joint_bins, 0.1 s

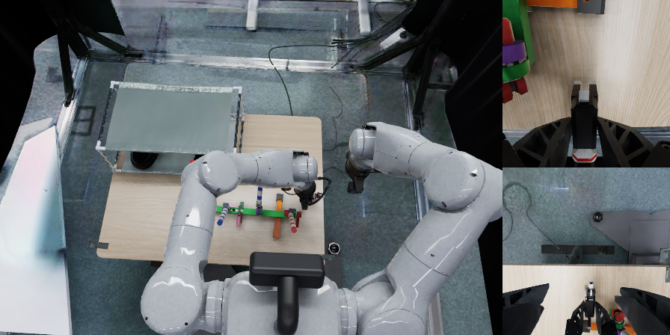R joints 42 -66 -77 -101 -112 -16 -38, 405 -228 217, 0 -1 -100, -100 1 0, 64. L joints 4 -95 40 -66 105 -34 22, 393 -127 65, 1 -26 -97, 100 -2 1, 20. Camera -23 53 1304, 38 2 -92, 5 -100 0

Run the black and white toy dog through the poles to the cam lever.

128 128 128 128 128 128 128 212 128 128 128 128 128 128 128 20
